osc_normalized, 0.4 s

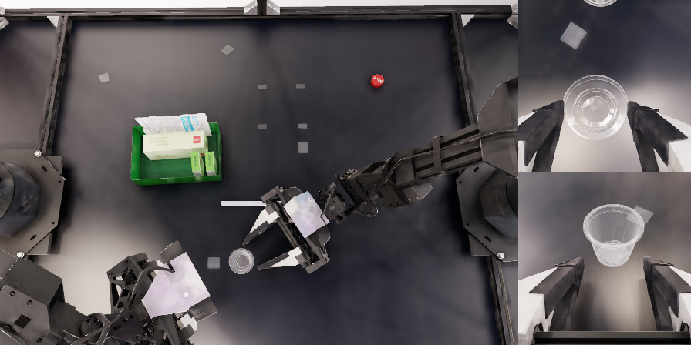R -88 7 20, -49 79 -37, 85 53 0, 43. L -156 119 90, 18 -29 -94, -85 -53 0, 45. Camera -131 -4 693, 27 1 -96, 0 -100 -1

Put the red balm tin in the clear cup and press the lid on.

[0.250, -0.225, 0.168, -0.026, -0.258, -0.198, -0.44, 0.000, 0.000, 0.000, -0.003, 0.002, -0.001, -0.37]
